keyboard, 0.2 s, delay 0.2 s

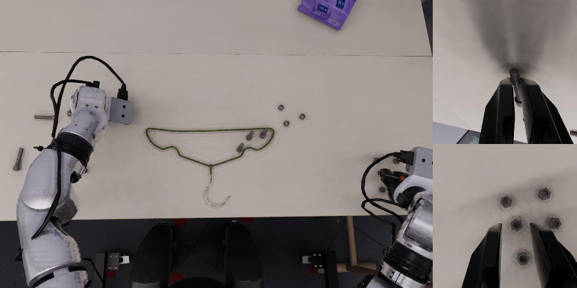R 410 675 115, 12 82 56, 98 1 -22, 25. L -263 702 257, -36 91 21, -8 20 -98, 8. Camera 719, 5 97 25, 100 -5 0

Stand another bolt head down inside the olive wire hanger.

L> f2 x8
